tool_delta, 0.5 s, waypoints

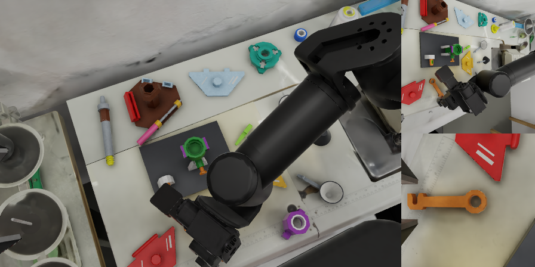R 41 779 27, 16 98 -15, 64 2 77, 45. L -231 463 86, 67 70 22, 31 0 -95, 107. Camera 799, 0 94 35, 100 0 0

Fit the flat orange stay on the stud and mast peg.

R500500512499501499499 L500500500500500500500
